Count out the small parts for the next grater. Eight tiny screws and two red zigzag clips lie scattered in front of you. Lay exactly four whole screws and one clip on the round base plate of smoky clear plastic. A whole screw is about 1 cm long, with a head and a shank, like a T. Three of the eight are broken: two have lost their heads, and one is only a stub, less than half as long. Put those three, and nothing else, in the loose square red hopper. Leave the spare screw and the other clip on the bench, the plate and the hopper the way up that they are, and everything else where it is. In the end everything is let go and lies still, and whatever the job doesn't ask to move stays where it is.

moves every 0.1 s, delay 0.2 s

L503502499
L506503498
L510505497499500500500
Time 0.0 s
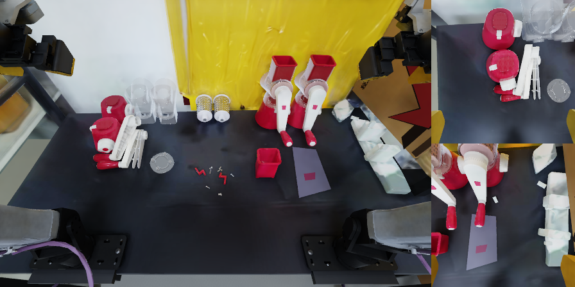C551 R594559341501590544600501497093 L417558341501588547600499499093

L513505496499500500500
L521508493499499500500
L527511489498498500500
L533513487498498501495
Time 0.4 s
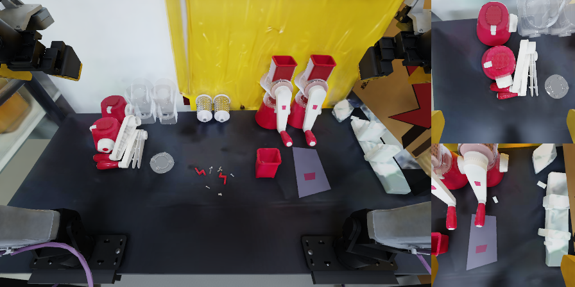C551 R594559341501590544600501497093 L420561341502590543600499497093

L533512487499497501495
L531513488499495501494
L530513489499494500494
L531513490499494500494
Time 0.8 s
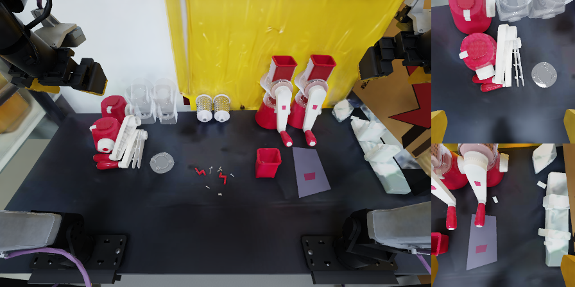C551 R594559341501590544600501497093 L431567337504593538600499492089

L532514490499494500494
L520508494500493500494
L520510495500493500494
L523513495499493500494
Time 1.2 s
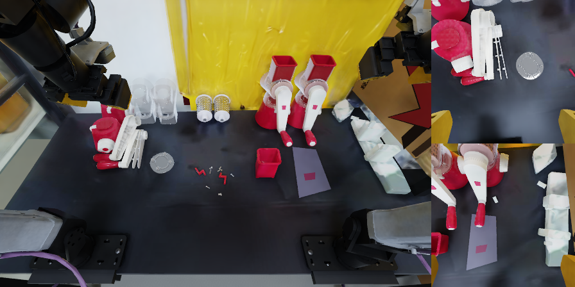C551 R594559341501590544600501497093 L445573332504595532599500489079

L532519492497495501494
L524515495497496501494
L523515496497494501494
L525516495498494501494
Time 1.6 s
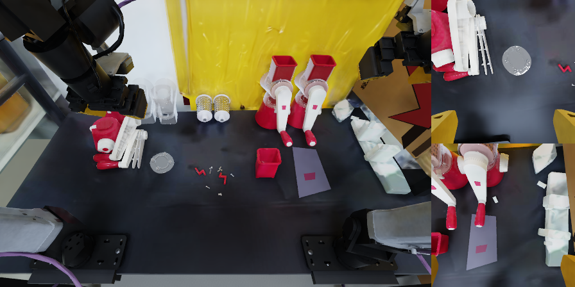C551 R594559341501590544600501497093 L454577329504596529599499489071

L532520492497496501494
L524517494497496501494
L523516496497495501494
L526517495497495501494
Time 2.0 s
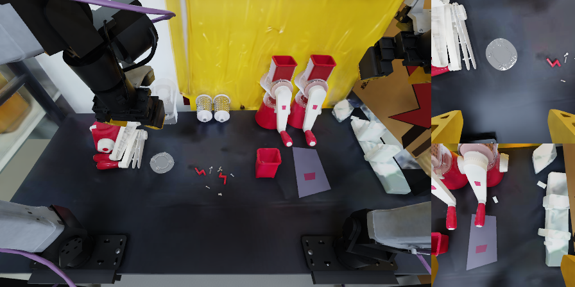C551 R594559341501590544600501497093 L464582326503597524599500489062

L534520491496497501494
L526515493498497501494
L525515494498496500494
L528515494497496500494
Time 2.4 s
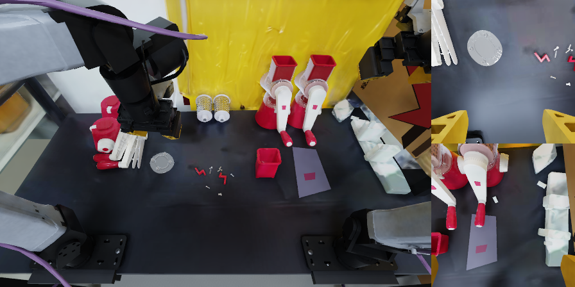C551 R594559341501590544600501497093 L473588323502598520599500489054

L536520491495498501494
L528514493496498500494
L530512496497497498494
L532512496497497497494
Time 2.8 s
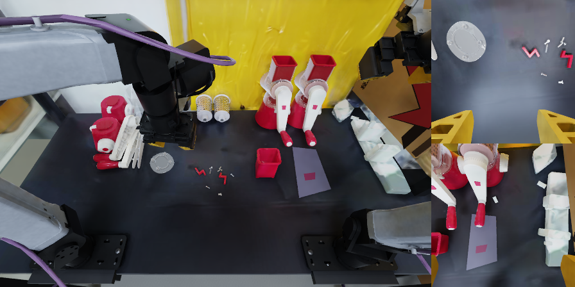C551 R594559341501590544600501497093 L481595321499599515599503489045

L540518495496498498494
L531515495496498499494
L530516497496498498494
L531517499496498498494
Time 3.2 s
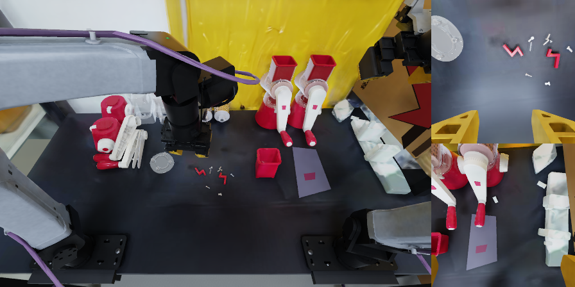C551 R594559341501590544600501497093 L490601319499599512599503488036

L537523498495499499494
L529518497495499499494
L528519497495499499494
L527517498495499498494
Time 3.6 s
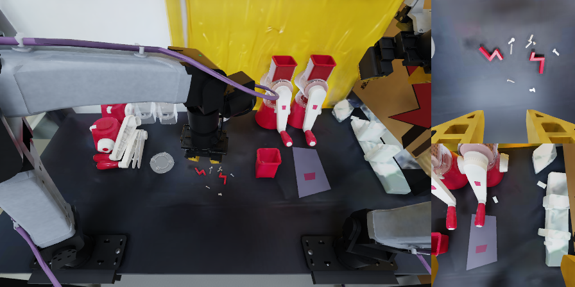C551 R594559341501590544600501497093 L499608319498600508599503488028

L529519498495499499494
L523518496496499500500
L517515496496499500500
L513513496497499499500
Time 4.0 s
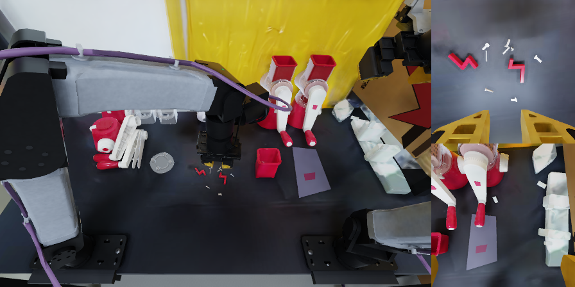C551 R594559341501590544600501497093 L506614320499600505599502487020

L512512498497499499500
L511512497497499500500
L509512497497499500500
L508508496497499500500
